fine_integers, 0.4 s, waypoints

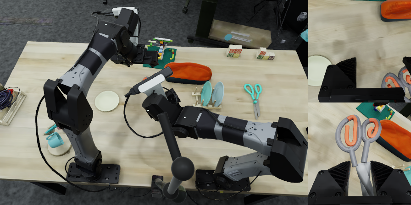R 260 8 183, 83 20 -52, 42 -83 35, 37. L 392 91 220, 39 -24 -89, -15 -97 19, 93. Camera -196 0 869, 53 3 -85, 6 -100 0
25979,813,18290,25159,8688,14882,3703,39164,9114,21976,28509,-1575,6109,9340

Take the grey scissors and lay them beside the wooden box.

27296,578,16831,23940,7225,15635,0,39566,5828,21895,28521,-1461,5224,9340
